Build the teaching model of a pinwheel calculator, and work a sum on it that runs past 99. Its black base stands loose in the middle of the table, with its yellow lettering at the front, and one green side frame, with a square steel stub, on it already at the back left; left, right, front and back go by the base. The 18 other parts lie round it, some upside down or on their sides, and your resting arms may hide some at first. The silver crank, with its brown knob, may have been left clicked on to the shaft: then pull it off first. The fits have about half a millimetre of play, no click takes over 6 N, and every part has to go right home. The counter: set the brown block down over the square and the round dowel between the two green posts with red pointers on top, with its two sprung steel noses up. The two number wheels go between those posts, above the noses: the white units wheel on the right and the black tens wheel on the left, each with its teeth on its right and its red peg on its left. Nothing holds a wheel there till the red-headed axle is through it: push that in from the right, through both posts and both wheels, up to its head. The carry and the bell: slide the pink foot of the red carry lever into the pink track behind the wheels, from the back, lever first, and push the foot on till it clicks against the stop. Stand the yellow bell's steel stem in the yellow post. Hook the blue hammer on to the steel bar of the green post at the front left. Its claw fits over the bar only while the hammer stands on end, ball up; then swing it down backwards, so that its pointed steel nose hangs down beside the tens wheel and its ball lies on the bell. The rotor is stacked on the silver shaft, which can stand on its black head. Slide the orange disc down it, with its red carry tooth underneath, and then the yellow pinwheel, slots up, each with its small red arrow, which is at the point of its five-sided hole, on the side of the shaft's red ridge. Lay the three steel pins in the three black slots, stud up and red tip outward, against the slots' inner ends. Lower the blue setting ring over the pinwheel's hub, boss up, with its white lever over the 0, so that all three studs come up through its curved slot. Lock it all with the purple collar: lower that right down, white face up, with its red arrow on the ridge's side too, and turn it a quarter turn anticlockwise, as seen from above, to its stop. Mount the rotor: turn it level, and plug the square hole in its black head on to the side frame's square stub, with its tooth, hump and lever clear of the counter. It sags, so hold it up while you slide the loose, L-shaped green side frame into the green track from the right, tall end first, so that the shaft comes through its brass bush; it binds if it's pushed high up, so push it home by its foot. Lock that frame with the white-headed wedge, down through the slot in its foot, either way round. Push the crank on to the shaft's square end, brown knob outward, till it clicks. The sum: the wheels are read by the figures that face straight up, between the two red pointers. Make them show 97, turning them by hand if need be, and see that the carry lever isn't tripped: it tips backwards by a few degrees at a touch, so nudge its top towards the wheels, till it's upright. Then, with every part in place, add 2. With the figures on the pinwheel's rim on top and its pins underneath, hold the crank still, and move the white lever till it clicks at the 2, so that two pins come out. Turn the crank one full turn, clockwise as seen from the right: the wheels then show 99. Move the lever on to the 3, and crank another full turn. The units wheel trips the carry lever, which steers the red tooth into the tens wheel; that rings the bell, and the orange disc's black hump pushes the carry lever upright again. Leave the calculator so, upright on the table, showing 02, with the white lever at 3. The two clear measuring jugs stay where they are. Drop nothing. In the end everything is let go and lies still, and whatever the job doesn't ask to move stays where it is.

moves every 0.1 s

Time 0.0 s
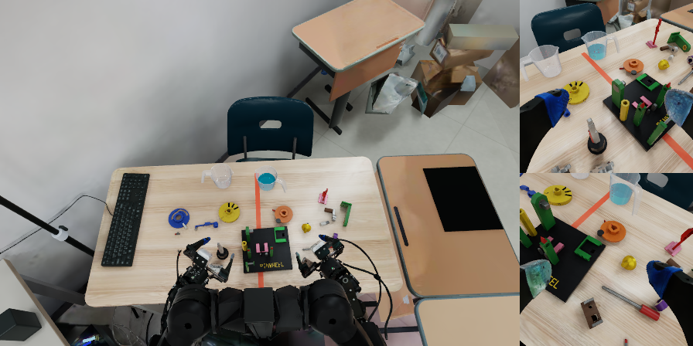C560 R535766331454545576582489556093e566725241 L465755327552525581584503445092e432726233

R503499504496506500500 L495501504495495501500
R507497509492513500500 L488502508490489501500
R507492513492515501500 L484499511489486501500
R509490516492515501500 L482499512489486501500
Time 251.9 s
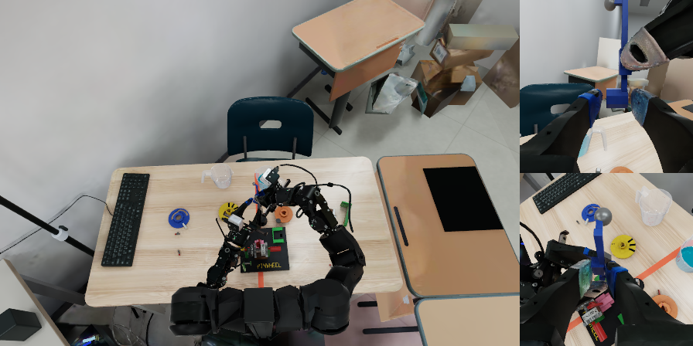C560 R491734360425559529551524583012e560727306 L493740362545471584585487450028e447747269

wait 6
L496503493
L492505486
L491506484
L495501491
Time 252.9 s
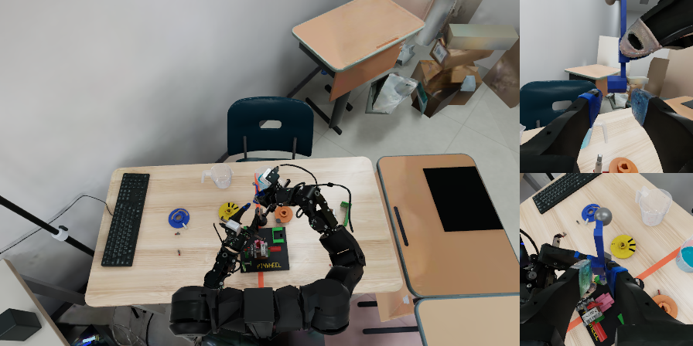C560 R491734360425559529551524583012e560727306 L491743358546472584586488450028e445747266

L496500493
L496500492
L495502492
L496501493
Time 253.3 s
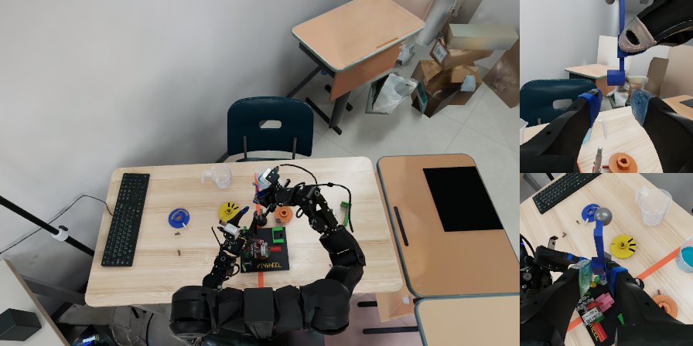C560 R491734360425559529551524583012e560727306 L490744355546472584586488450028e444746263

L496500493
L495500493
L496500494
L497499496
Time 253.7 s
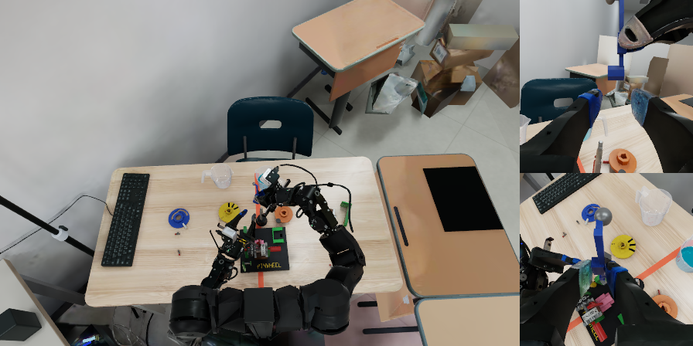C560 R491734360425559529551524583012e560727306 L488744353546472584586488450028e443746261

L499498498
L499498500
L499498500
L499498500
L499498500
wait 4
R497507489503494501490 L495508488498503502500
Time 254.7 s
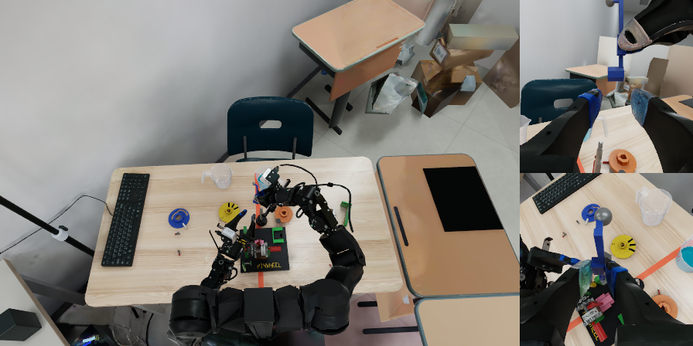C560 R491734360424559529549523584012e560727305 L488744352546471584585488449028e442745260

R495514477505489502490 L490515476496505505500
R496516476504490501490 L489518475495504506500
R496514475504491501490 L491519476495505505540
R495514471504490501490 L491521474495507506540
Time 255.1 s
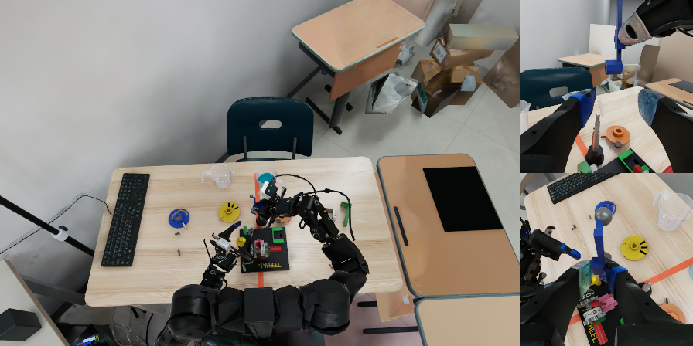C560 R489740350419555521537519591012e562730300 L484751342554480581582491443051e435741254

R495518467504489501490 L490525472494507508540
R496511480503493501490 L494516483496504505531
R496512480502494500490 L495517483496504505519
R495515474503493501490 L494522478496506506507
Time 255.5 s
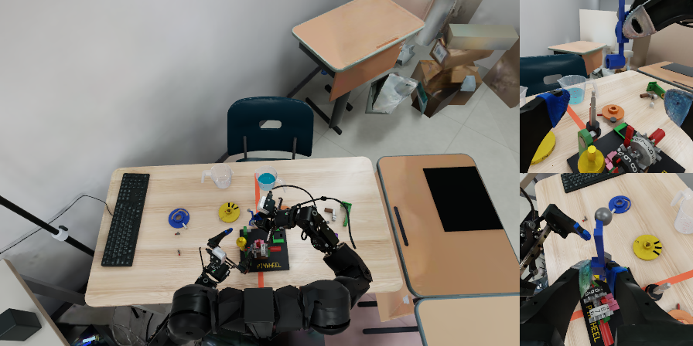C560 R487746341417554516527515595012e564732294 L482757334561487578578494438091e430737251

R494518466503490501490 L492529473494507508500
R497512479502494500490e510497492 L494520483495504506500
R497511481502494501490e510495494 L495520483495504506500
R497517477504493501490 L495525478495506507500
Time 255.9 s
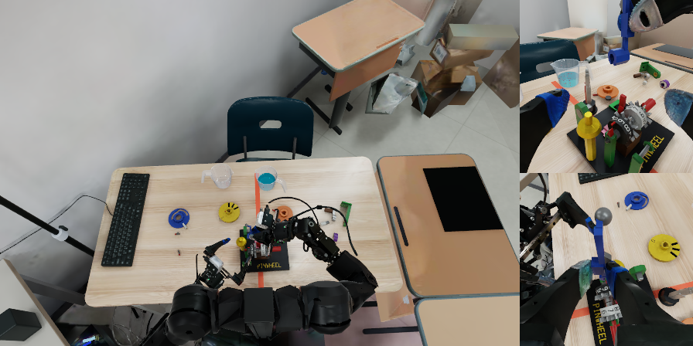C560 R486751333416553510519512597012e567733290 L479763328566495575575497433091e427734249

R494520470504491502490 L493531472493507508500
R496514479501494501490 L496521482495504505500
R497514483501494501490e508493501 L496521482496504504500
R496520480503491501490e508493501 L495525478496505505500
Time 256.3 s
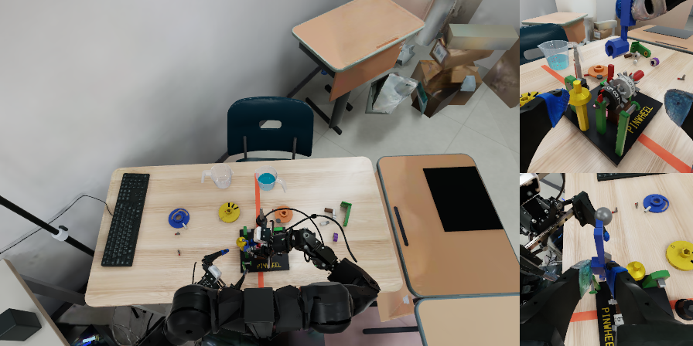C560 R483759323414550503507507599012e569733286 L477773319572506569569499428091e424731248

R499527478503491499490 L494529476494505506500
R498517485502495501490 L496520483496503504500
R499513490500497501490 L496517486498502502500
R499511494500497501490e504494509 L496516486
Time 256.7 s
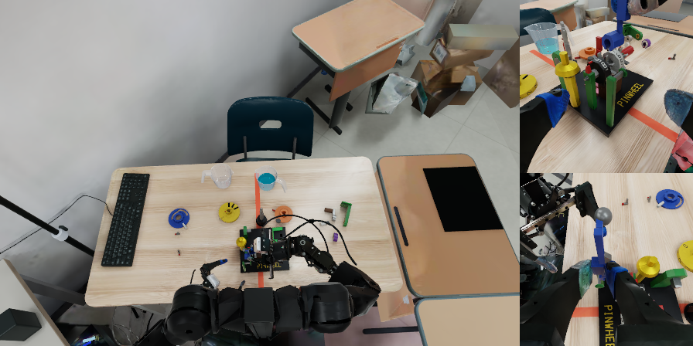C560 R483766318413550498500504600012e569733285 L475781312575511565566499425091e424731248

R498512495e505491512 L496517487
R501511498501498499490 L498513490
R501508500 L498510492
R501506499 L499508494
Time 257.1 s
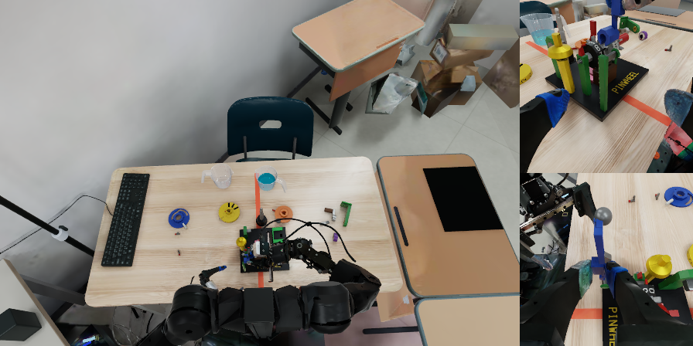C560 R483770317414550496498504600012e570731287 L474784308575512565566498424091e425732248

R500505499e503493510 L499508494
R500505498500499500490e504491512 L499508495
R501505500 L499508495
R501505501501499500490 L499507495
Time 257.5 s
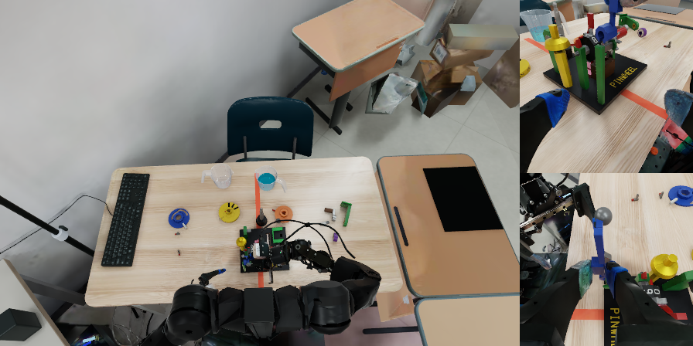C560 R483772316414550495496504600012e571729290 L473787306575512565566498425091e426733248

R500503500 L500505497
Re501496505 L500503499
Re502496505
hold
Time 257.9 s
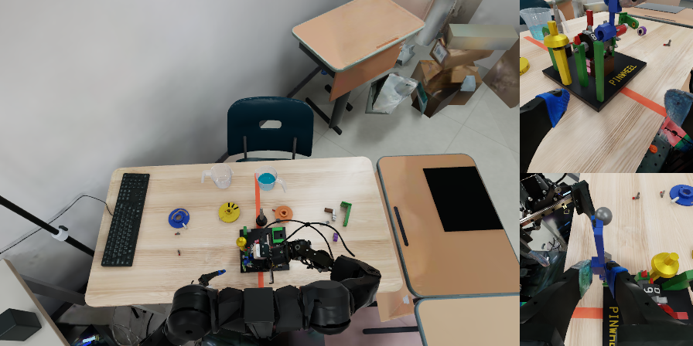C560 R483773315414551494495503600012e571729291 L473788305575513565566498425091e426733248

hold
hold
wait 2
R500499501
R501499501
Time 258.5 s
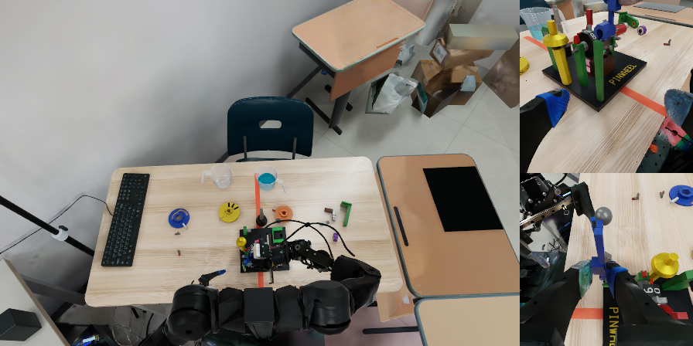C560 R483772316414550495495503600012e571729291 L473788305575513565566498425091e426733248

R501500501
R500502501
R500503501
R501503500
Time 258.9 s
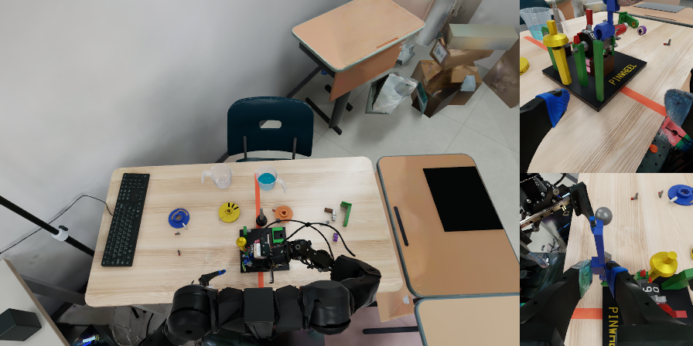C560 R483773316413550495496503600012e571729291 L473788305575513565566498425091e426733248

R501504500e501497504
R501505500e500497504
R501506500
R500500500500500500490
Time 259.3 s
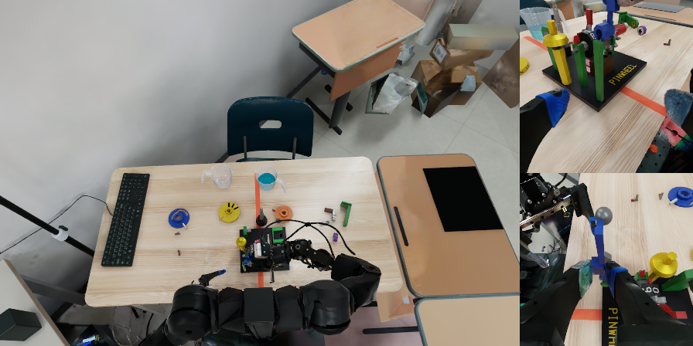C560 R483773316413549494495503600012e571728292 L473788305575513565566498425091e426733248

hold
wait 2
R501501500
R501499500501501499490
hold
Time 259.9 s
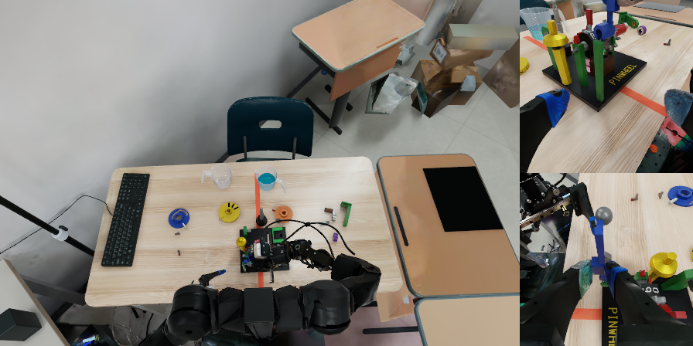C560 R483773316413549495496503600012e571728292 L473788305575513565566498425091e426733248

hold
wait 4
R500500499
R501501498
R501502499
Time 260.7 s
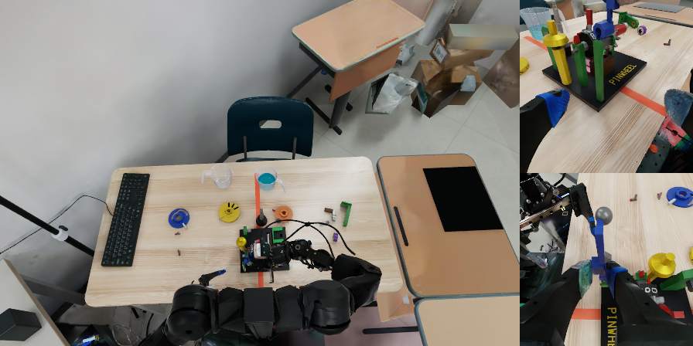C560 R483772316413549496496502600012e571728292 L473788305575513565566498425091e426733248

R500503499
R500503499
R500504499
R500503499
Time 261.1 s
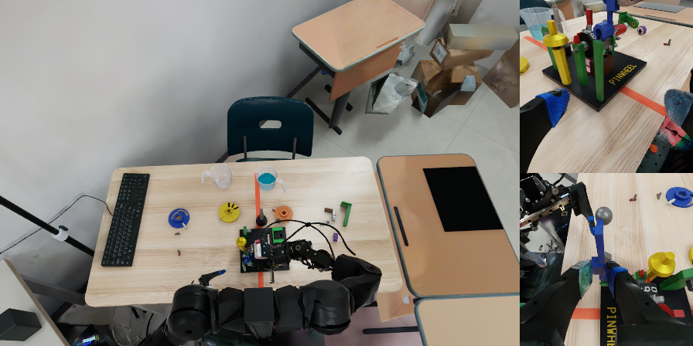C560 R483773316413549496496502600012e571728292 L473788305575513565566498425091e426733248

R500503499
R500503499
R500503499
R500503499
R501503499
